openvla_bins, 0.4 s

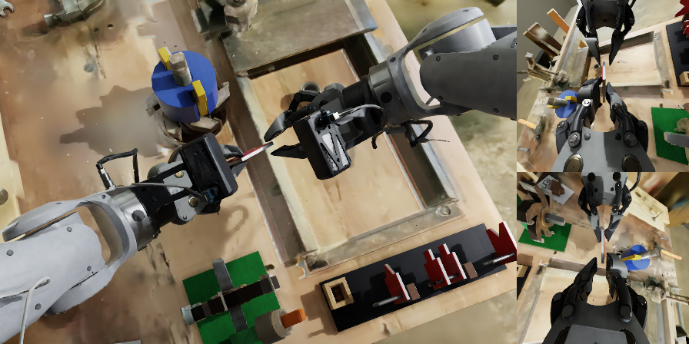R 21 -37 638, -84 35 42, -43 -90 -11, 16. L -31 -15 638, 73 -42 54, 44 89 11, 5. Camera 798, 0 -32 -95

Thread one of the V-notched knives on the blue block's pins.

121 131 131 128 128 128 35 128 128 128 128 128 128 0
